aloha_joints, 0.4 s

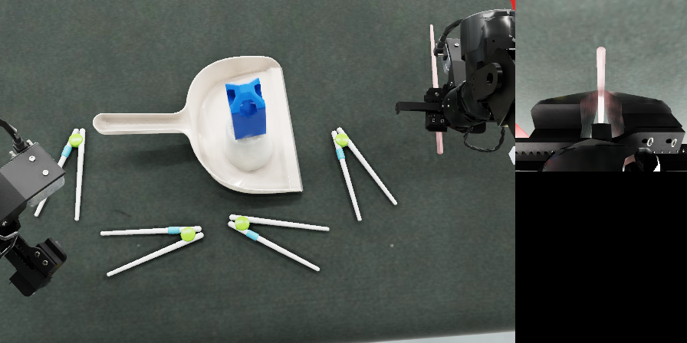R joints -3 146 129 -55 2 5, 559 -283 47, 28 -5 -96, 13 99 -1, 7. L joints 7 107 87 -52 10 56, 419 274 154, 30 -14 -94, 75 65 14, 84. Camera 264 18 707, 33 -3 -94, -8 -100 0
[0.124, 1.874, 1.513, -0.913, 0.171, 0.973, 0.99, -0.045, 2.544, 2.252, -0.963, 0.036, 0.081, 0.08]

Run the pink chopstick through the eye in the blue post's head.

[0.124, 1.874, 1.513, -0.913, 0.172, 0.973, 1.00, -0.047, 2.447, 2.159, -0.879, -0.034, -0.239, 0.00]
